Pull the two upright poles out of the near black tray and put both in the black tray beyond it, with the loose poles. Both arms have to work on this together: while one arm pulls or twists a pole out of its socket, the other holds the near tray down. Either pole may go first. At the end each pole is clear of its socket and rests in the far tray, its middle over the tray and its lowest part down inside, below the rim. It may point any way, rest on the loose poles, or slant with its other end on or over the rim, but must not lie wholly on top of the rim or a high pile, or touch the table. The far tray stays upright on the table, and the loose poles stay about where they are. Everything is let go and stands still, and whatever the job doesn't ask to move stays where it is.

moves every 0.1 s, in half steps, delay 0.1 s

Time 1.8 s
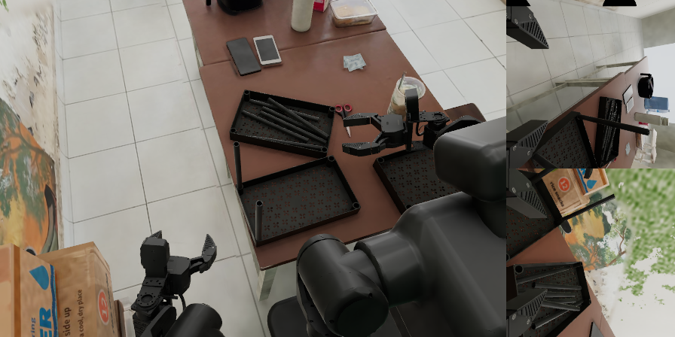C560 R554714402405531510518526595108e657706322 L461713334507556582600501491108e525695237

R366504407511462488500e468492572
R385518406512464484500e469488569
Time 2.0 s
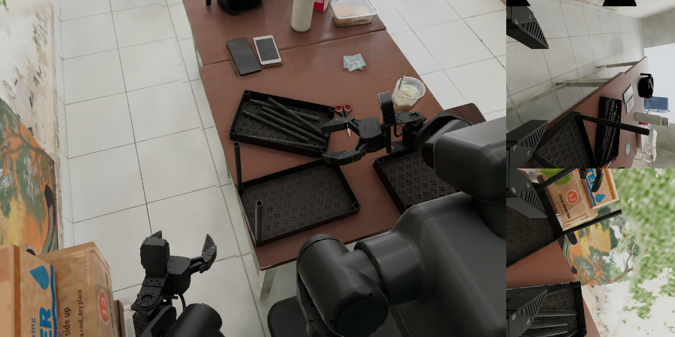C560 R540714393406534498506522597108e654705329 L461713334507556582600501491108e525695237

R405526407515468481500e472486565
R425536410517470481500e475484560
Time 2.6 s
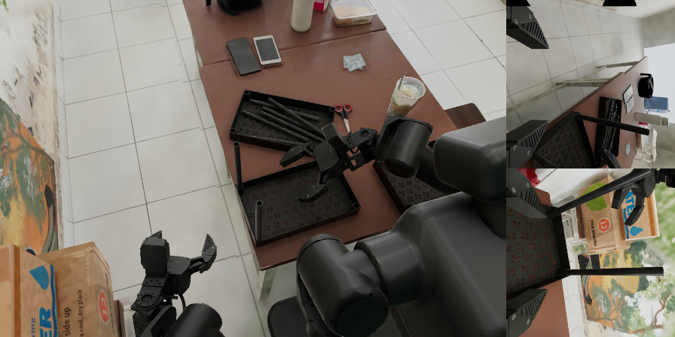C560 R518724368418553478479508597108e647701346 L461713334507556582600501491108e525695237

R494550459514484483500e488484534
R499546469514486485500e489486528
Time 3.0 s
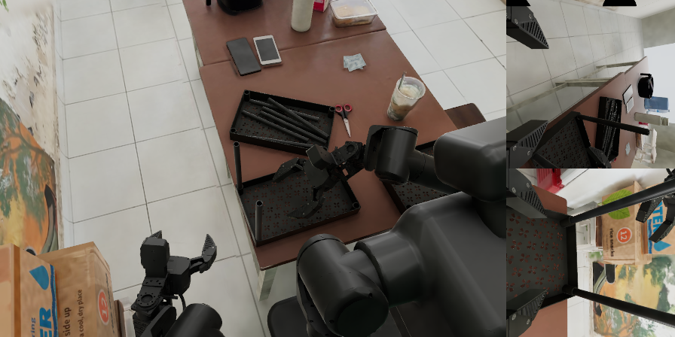C560 R517734359428565475469501595108e645697352 L461713334507556582600501491108e525695237

R503516495505496495500e498494510
R502508499e501498504
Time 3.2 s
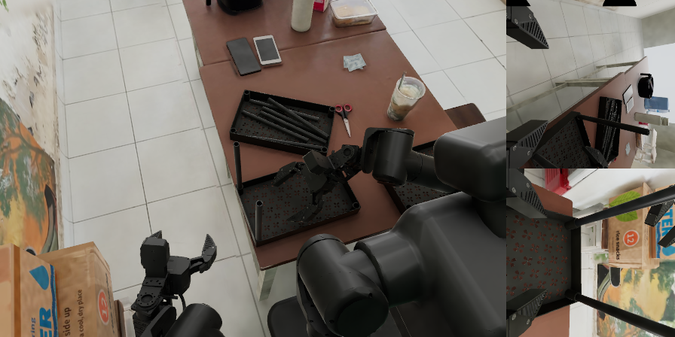C560 R517736359429566475468500595108e644697353 L461713334507556582600501491108e525695237

R501504502
hold
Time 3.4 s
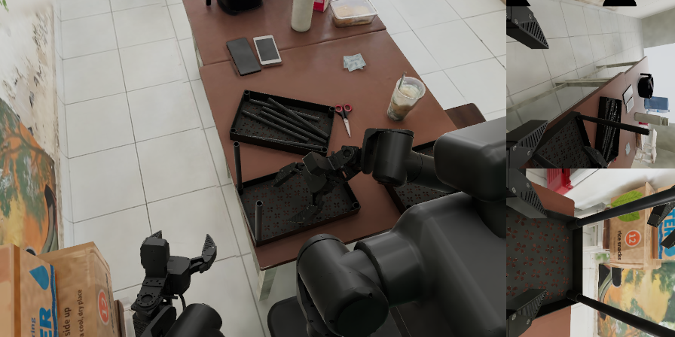C560 R517736359429567476467500595108e644697354 L461713334507556582600501491108e525695237

hold
hold
R500508500500500500460
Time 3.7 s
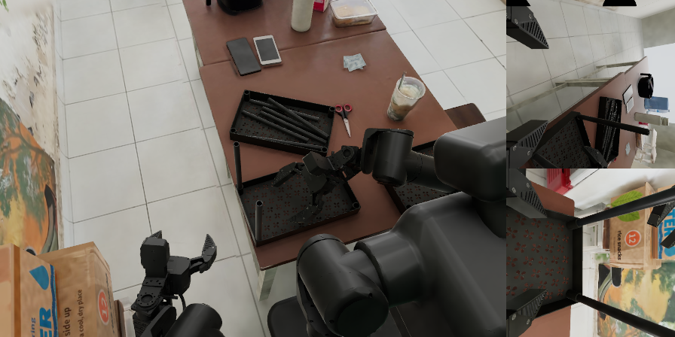C560 R517736359430567476467500595108e644697354 L461713334507556582600501491108e525695237

R500514500500500500460
R502516499500500500460
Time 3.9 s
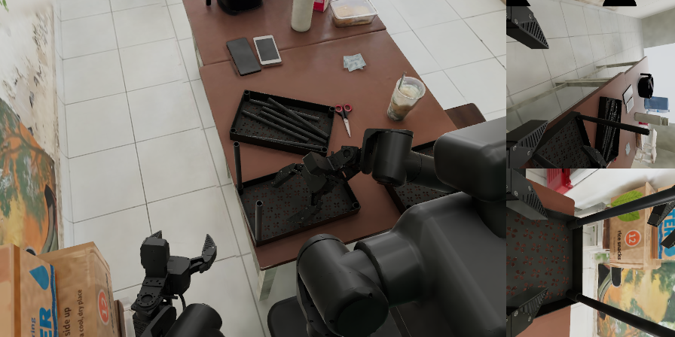C560 R517737359429567476467499594097e644697354 L461713334507556582600501491108e525695237

R502516499500500498460
R502514499500500498460
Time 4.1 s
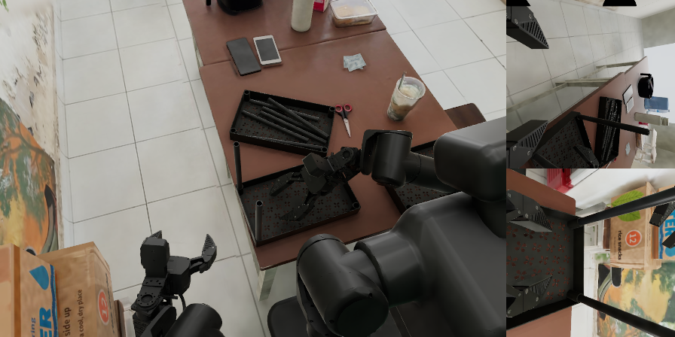C560 R517738359429567476467500594069e645697353 L461713334507556582600501491108e525695237

R500512500500500500460
R498510500500500500460e504494509
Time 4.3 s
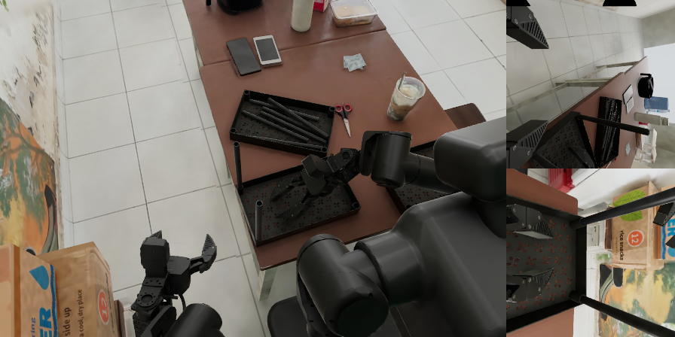C560 R517739359429567476467499594038e645697354 L461713334507556582600501491108e525695237

R500514498500500500462e504494509
R502510500500500500474
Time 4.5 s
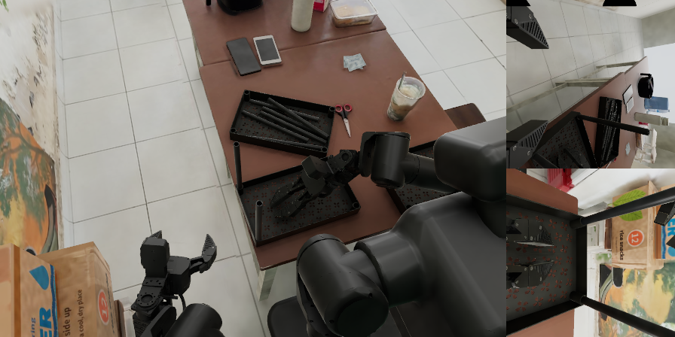C560 R517741359429567476467499594012e645696354 L461713334507556582600501491108e525695237

R502510500500500500488
R500510500
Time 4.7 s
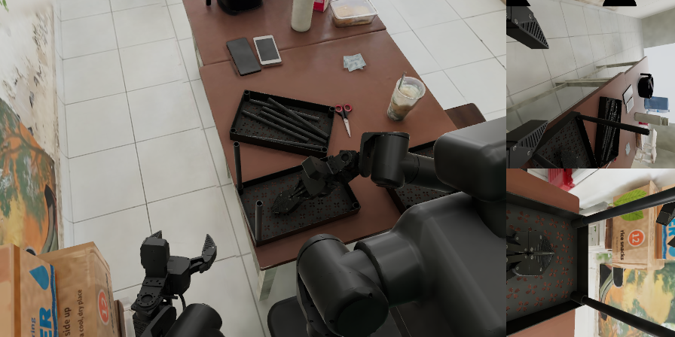C560 R517741359429567476467499594000e645696354 L461713334507556582600501491108e525695237

R502512499
R502512499
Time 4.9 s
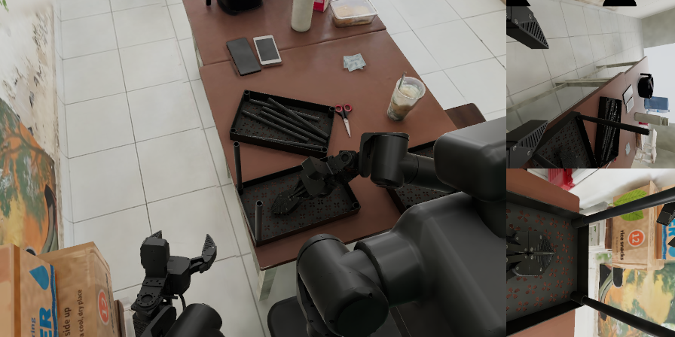C560 R517742359429566476467499594000e645696354 L461713334507556582600501491108e525695237

R502512499
R502512500e502496509
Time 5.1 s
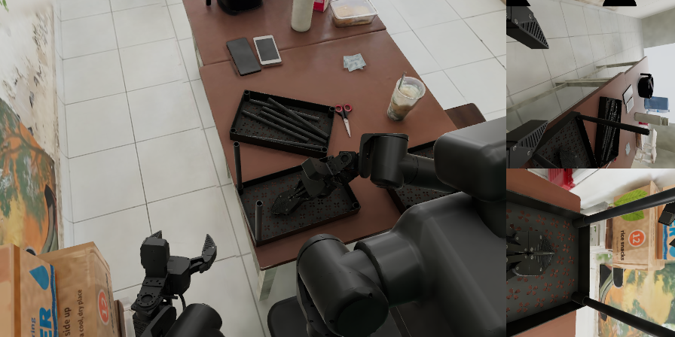C560 R517743359429566476467499594000e646696354 L461713334507556582600501491108e525695237

R502514499e502494509
R504514501
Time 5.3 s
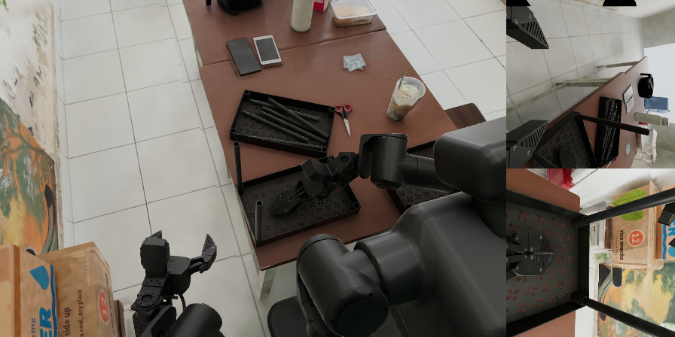C560 R516743359428566476467499594000e646696355 L461713334507556582600501491108e525695237

R506514501
R506514499
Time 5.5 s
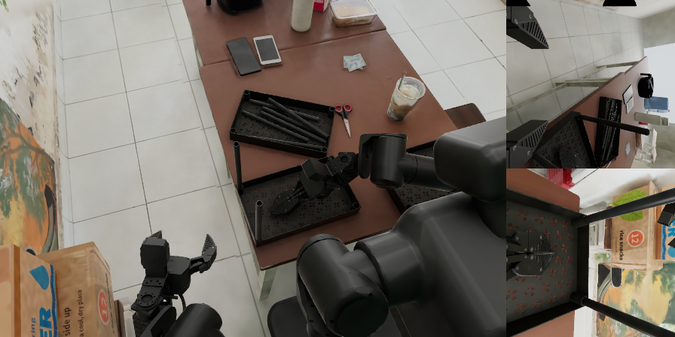C560 R516743359428565476467499594000e646696355 L461713334507556582600501491108e525695237

R508514500
R508514500
R506514499
R506514499
R508514500
R508514500
R506514499 L507502514502506499500e493502504
R506514499 L526504554512520495500e472506514
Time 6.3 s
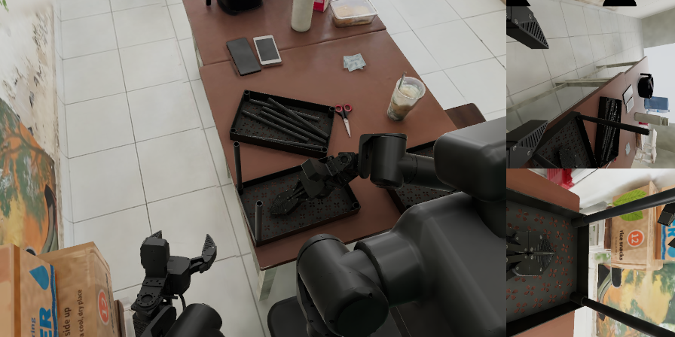C560 R516743359428565476467499594000e646696355 L461714335508556583600501490108e524695237

R508514500 L553504602523536491500e447512530
R508514500 L576508628530546489500e429512544
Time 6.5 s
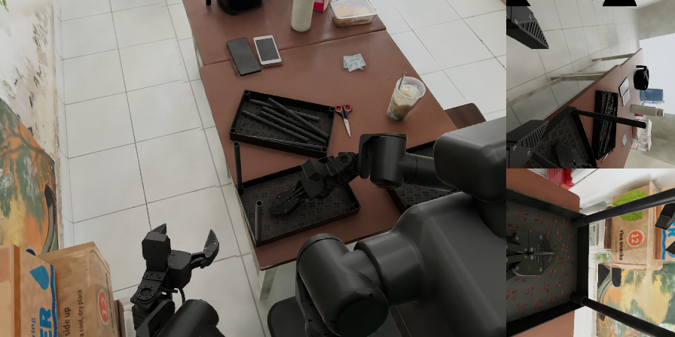C560 R516743359428565476467499594000e646696355 L467714344520549585598499478108e519696240

R508514500 L589510631532552487500e417510554
R508514500 L591514617530550485500e411502559
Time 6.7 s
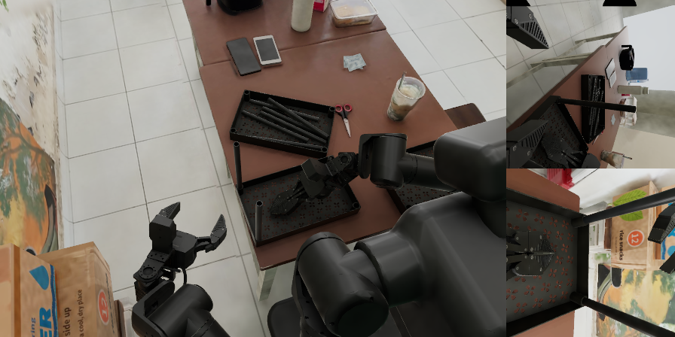C560 R516743359428565476467499594000e646696355 L473714354533540585593499464108e514697243

R506514499 L580518594524542485500e416496558
R506514499 L562524567517532490500e428490550
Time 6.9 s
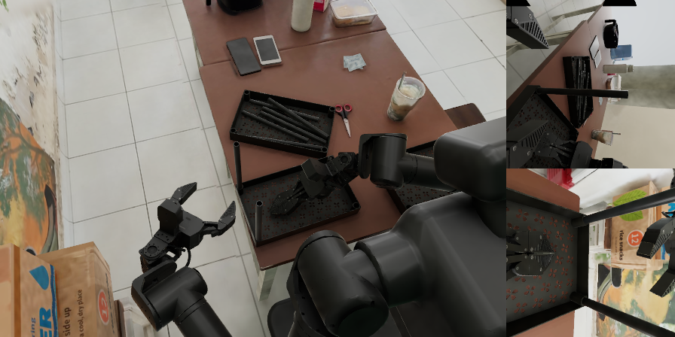C560 R516743359428565476467499594000e646696355 L482715365549529582586499449108e505697249

R508514500 L539524543512522495500e445488540
R508514500 L520518521505514497500e467492527
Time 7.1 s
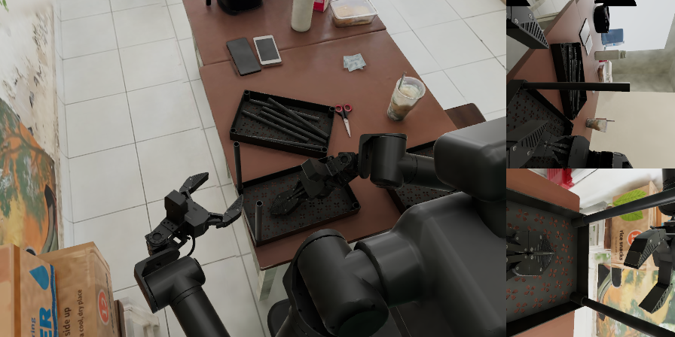C560 R516743359428565476467499594000e646696355 L488717371558523578580500440108e498696253

R508514500 L506508510e485496513
R506514499 L501500504
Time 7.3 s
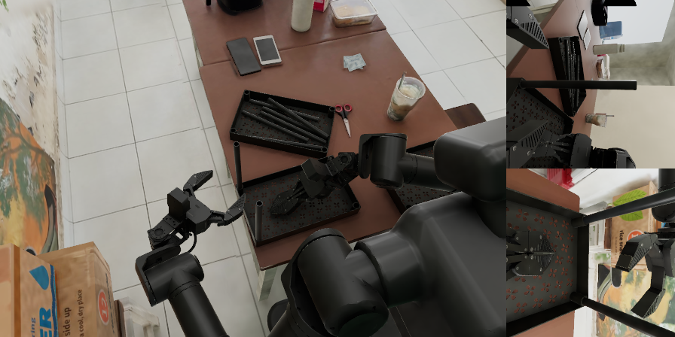C560 R516743359428565476467499594000e646696355 L490718373561521576578500437108e495695255

R506514499
R508514500
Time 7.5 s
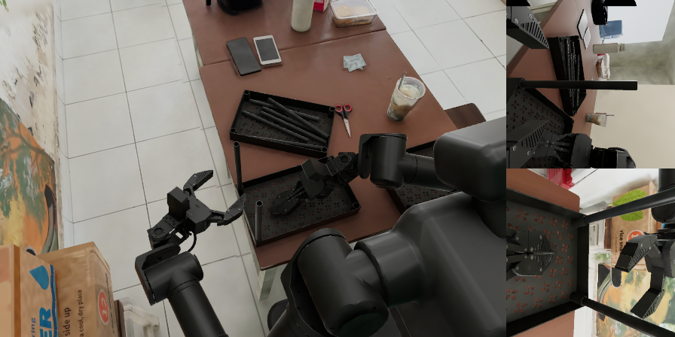C560 R516743359428565476467499594000e646696355 L490718373562521576578500437108e495695256

R508514500 L500496502
R508514500 L500496502
R508514500
R506514499
R506514499
R508514500 L506500508500500500474
R508514500 L511502513500500500474
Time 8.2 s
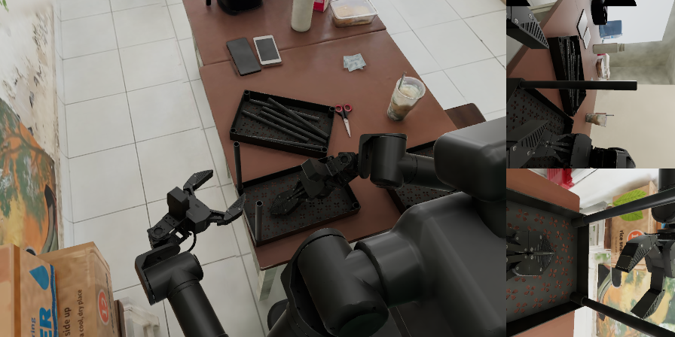C560 R516743359428565476467499594000e646696355 L490718373562521576578500437106e495695256

R508514500 L516504518500500500460
R506514499 L516506518500500500464
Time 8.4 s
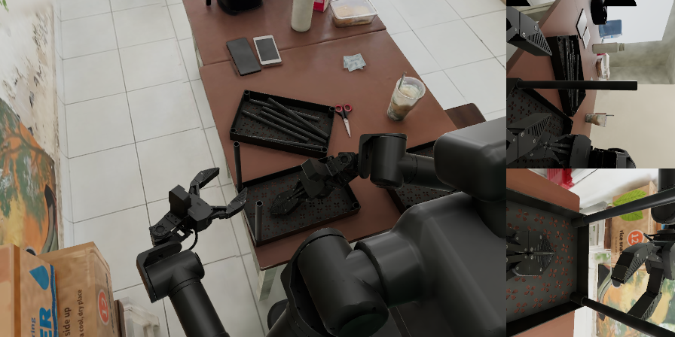C560 R516743359428565476467499594000e646696355 L491719375562521576577500437080e495695257

R506514499 L517506516500500498460
R508514500 L515506516500500498463
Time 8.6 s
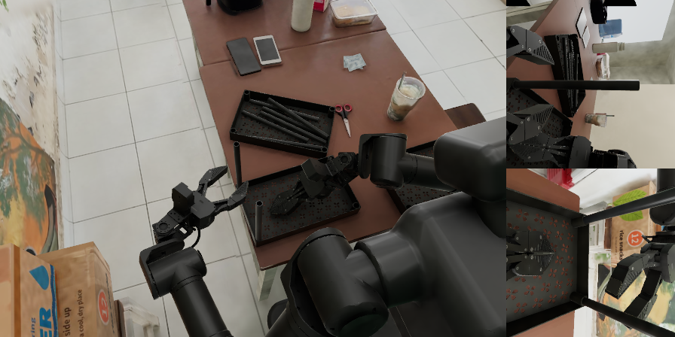C560 R516743359428565476467499594000e646696355 L492719376562521576577500437061e495696257

R508514500 L510504511500498500460
R506514499 L503504503500498500460
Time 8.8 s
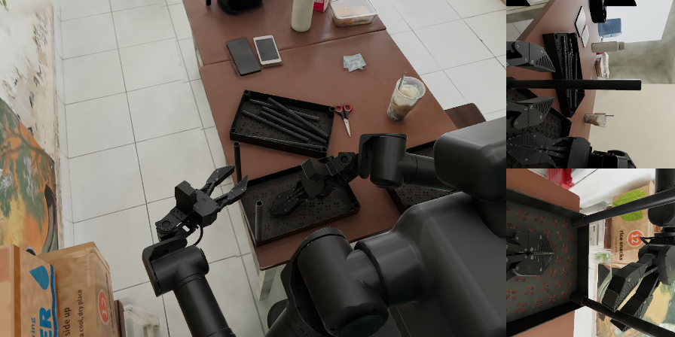C560 R516743359428565476467499594000e646696355 L494719378562521576578500437031e496696258

R508514500 L502502499500500500470
R508514500 L500504498498500500485
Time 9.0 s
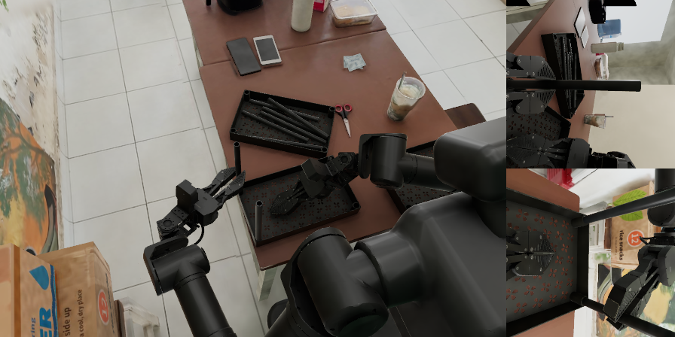C560 R516743359428565476467499594000e646696355 L494719378562520576578501437014e496697258

R508514500 L500504498498500500486
R508514500 L500506498498500500486
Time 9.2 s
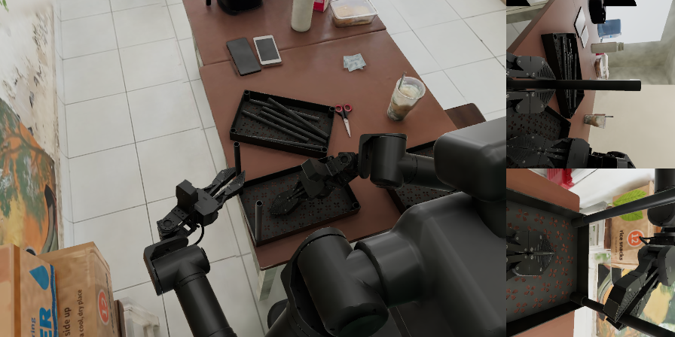C560 R516743359428565476467499594000e646696355 L494719378562520576578500437014e496697258

R508514500 L500506498498500500486
R508514500 L500496498
R508514500 L500488498
R508514500 L500478498
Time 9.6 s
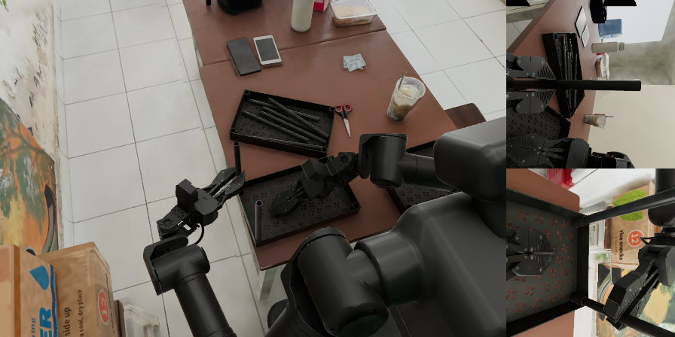C560 R516743359428565476467499594000e646696355 L494718378562521576578499437014e495696258

R508514500 L500470498
R508514500 L499474496
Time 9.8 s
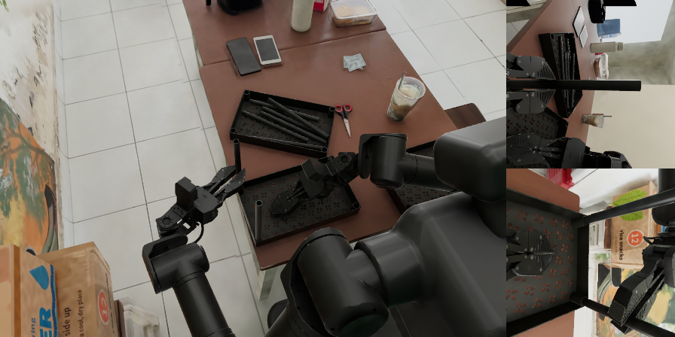C560 R516743359428565476467499594000e646696355 L494715378562520576577500437014e495696258

R506512499 L499476496
R506512499 L504470509497502503490
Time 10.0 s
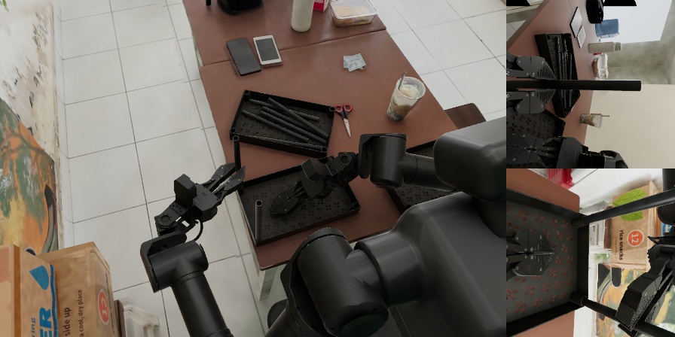C560 R516743359428565476467499594000e646696355 L494712378562520576577500437014e494695257

R506512499 L507462520492506506490
R506512499 L515450549486512513490
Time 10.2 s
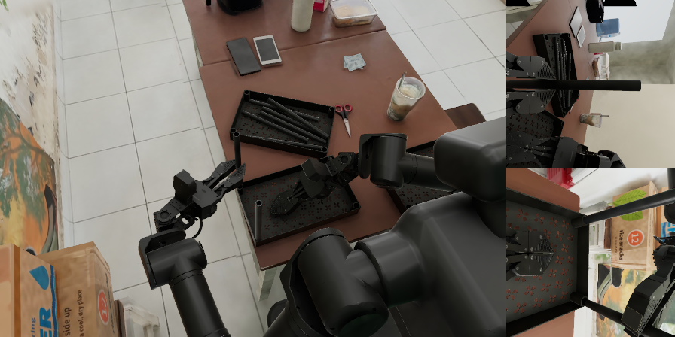C560 R516743359428565476467499594000e646696355 L494710379562523575577499436014e492694257

R506512499 L519444573485516519490
R506512499 L524434586482520522490
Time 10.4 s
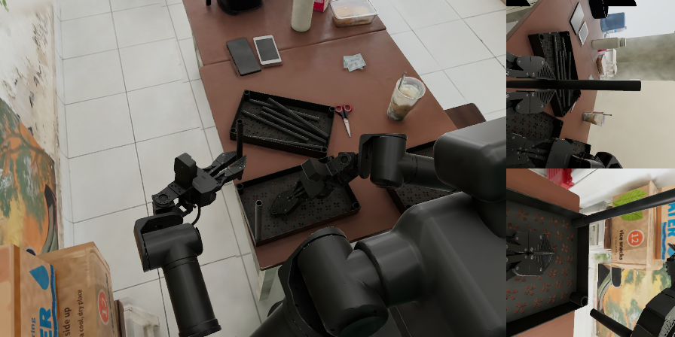C560 R516743359428565476467499594000e646696355 L496705385564531570574499433014e485690262

R506512499 L525434591480520524490
R506512499 L524430594482520524490
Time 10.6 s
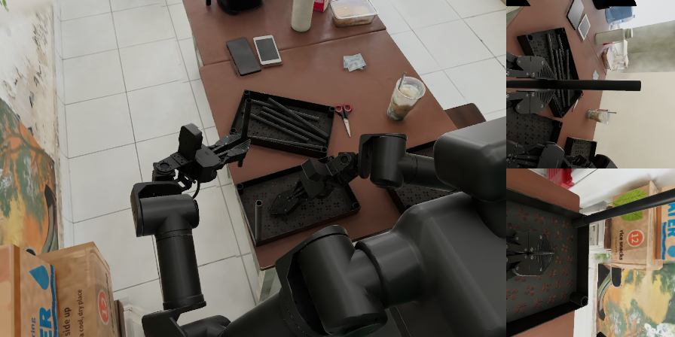C560 R516743359428565476467499594000e646696355 L498699394566541563569499428014e477685273

R506512499 L525434593480520524490
R506512499 L523434592480520522490
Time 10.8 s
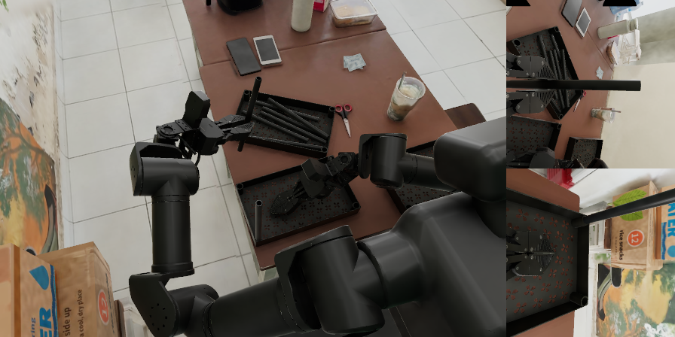C560 R516743359428565476467499594000e646696355 L501692405567553552562498422014e470676291

R506512499 L521430592480520522490
R506512499 L522442579483516519490
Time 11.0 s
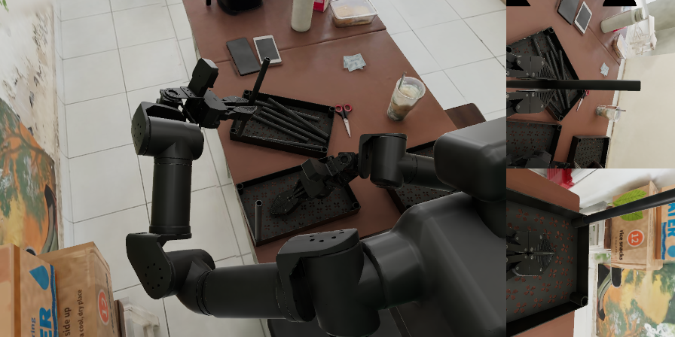C560 R516743359428565476467499594000e646696355 L503686413565562543557497418014e470669306

R506512499 L519448566486514515490
R506512499 L507474537492506508490
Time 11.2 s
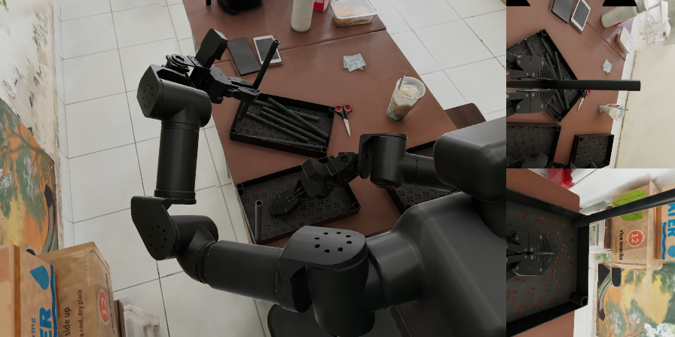C560 R516743359428565476467499594000e646696355 L504682418564567538554496416014e471664315

R506512499 L504488516
R506512499
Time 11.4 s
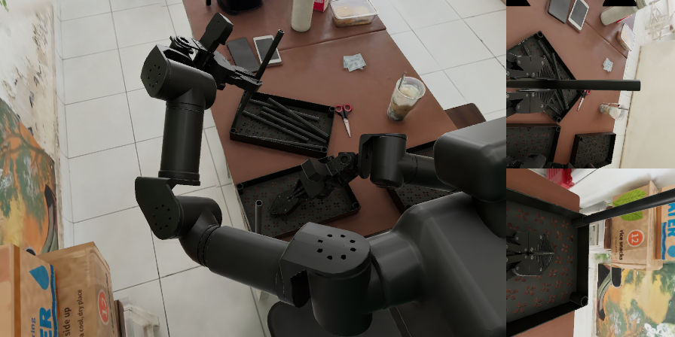C560 R516743359428565476467499594000e646696355 L506679422564569535552496415014e473660321

R506512499
R506512499
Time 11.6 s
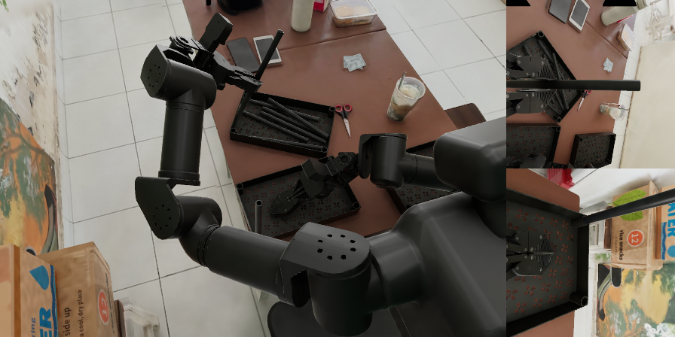C560 R516743359428565476467499594000e646696355 L505679422563569535552496415014e473660321

R506512499
R506512499
R506512499
R506512499 L503510505501502504490e501500502
R506512499 L511530515503508513490e507498512
R506512499 L525558525504516526490e515498524
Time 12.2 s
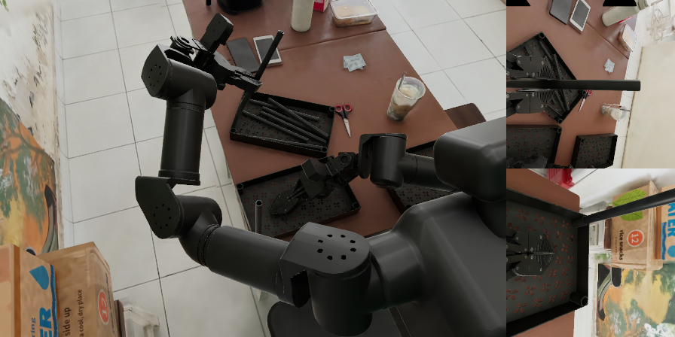C560 R516743359428565476467499594000e646696355 L505682423561571535551499414014e473660322

R506512499 L537584532506526536490e524496535
R506512499 L545602534507534547490e529492542
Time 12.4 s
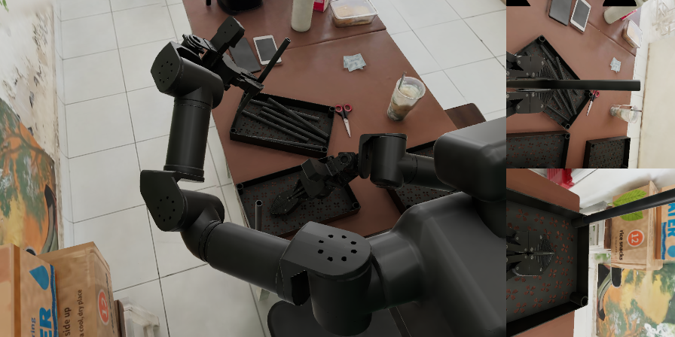C560 R516743359428565476467499594000e646696355 L508688426556576533546505411014e475660324

R506512499 L542612531509540554490e532490545
R506512499 L540614522509548558490e534486545
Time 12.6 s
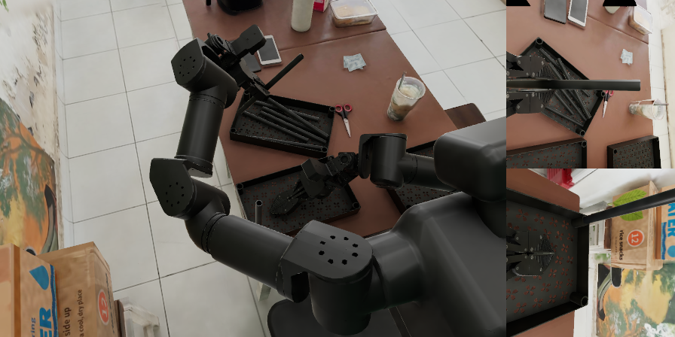C560 R516743359428565476467499594000e646696355 L513701430542586529528518406014e479658329

R506512499 L530612513506552559490e537484544
R506512499 L519602507505554557490e535482542
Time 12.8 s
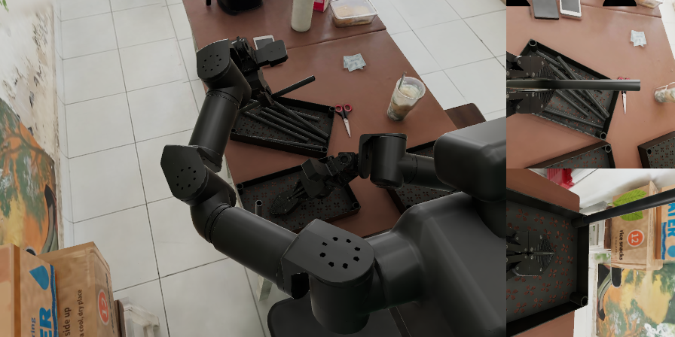C560 R516743359428565476467499594000e646696355 L515710432531591526511524403014e481657333

R506512499 L504590499504550550490e531484534
R506512499 L493574494502544544490e524484527
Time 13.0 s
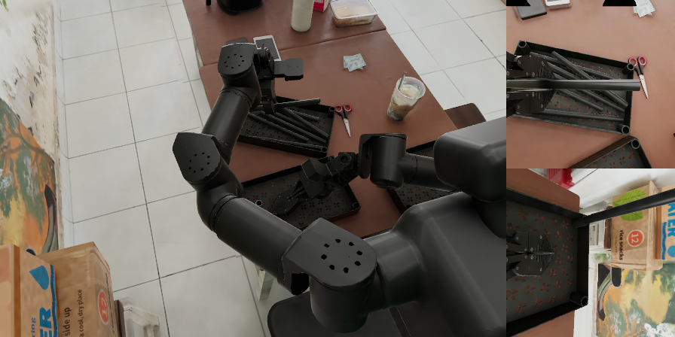C560 R516743359428565476467499594000e646696355 L517722433514596523482526405014e485655337

R506512499 L490554491498534534490e520488521
R506512499 L493530496499520520490e513492514
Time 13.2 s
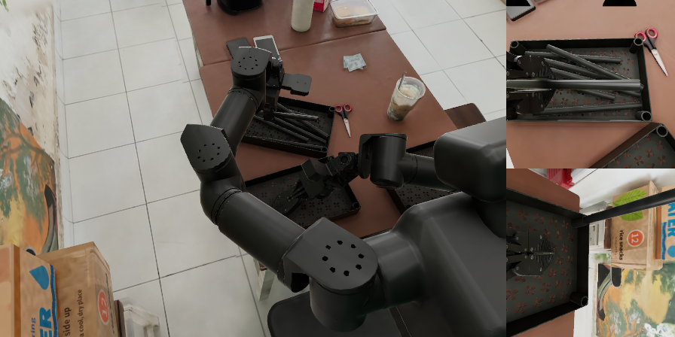C560 R516743359428565476467499594000e646696355 L516728432504598521467521408014e487654339

R506512499 L496512499500508508490e505496505
R506512499
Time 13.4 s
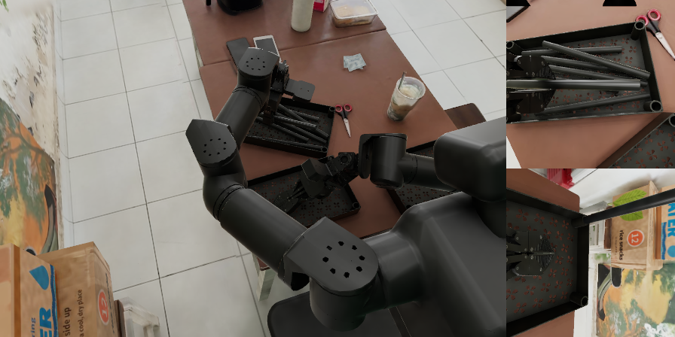C560 R516743359428565476467499594000e646696355 L515729432502598521463521409014e488654340

R506512499
R506512499
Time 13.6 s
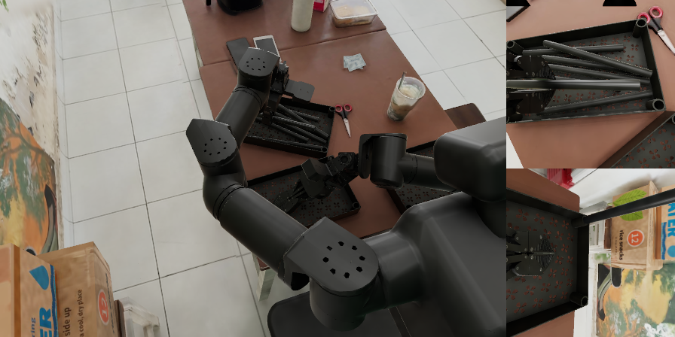C560 R516743359428565476467499594000e646696355 L515730432501598521463520409014e488654340

R506512499
R506512499
R506512499
R506512499
R506512499
R506512499 L500510500
R506512499 L500520500
R506512499 L502528499
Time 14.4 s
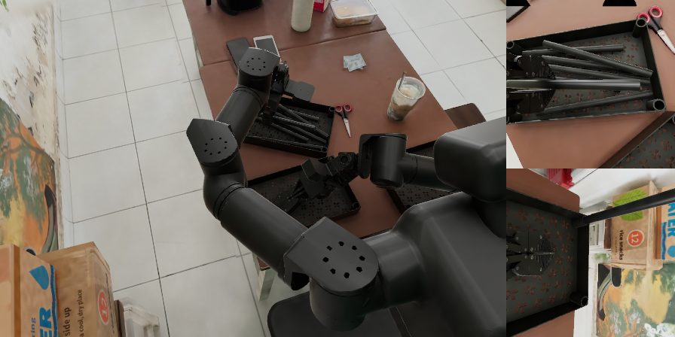C560 R516743359428565476467499594000e646696355 L515730432501597522463521410014e489654341

R506512499 L503534495
R506512499 L502538492
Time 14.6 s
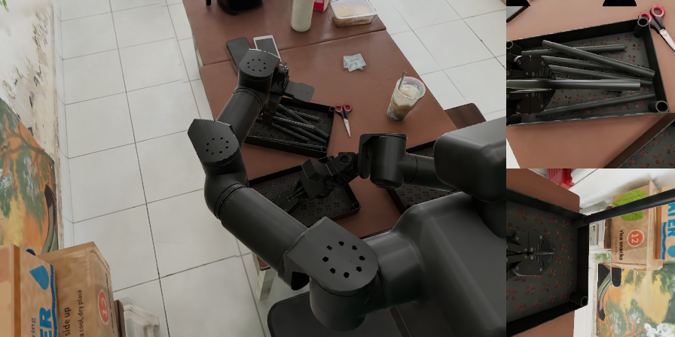C560 R516743359428565476467499594000e646696355 L515732433501597522463521410014e489655341

R506512499 L501536494
R506512499 L501536494
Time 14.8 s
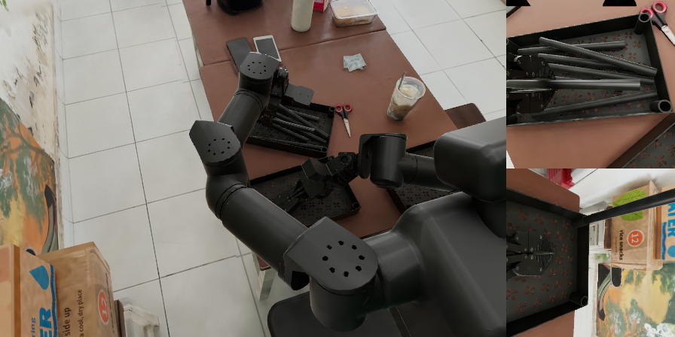C560 R516743359428565476467499594000e646696355 L515735432501597522463521410014e490655341

R506512499 L501536494
R506512499 L500526492498500500514
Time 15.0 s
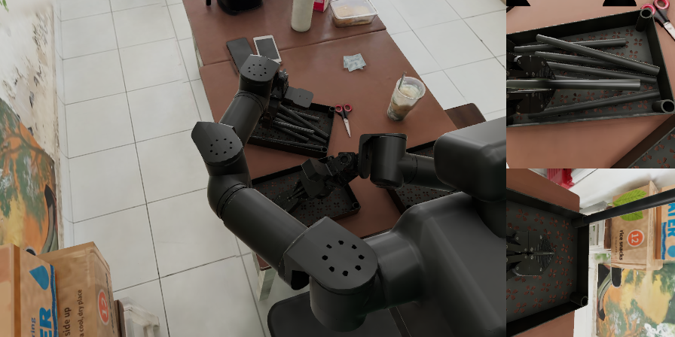C560 R516743359428565476467499594000e646696355 L515738433501597522463521410014e491656341

R506512499 L502516492498500500508
R506512499 L503508495499500498506
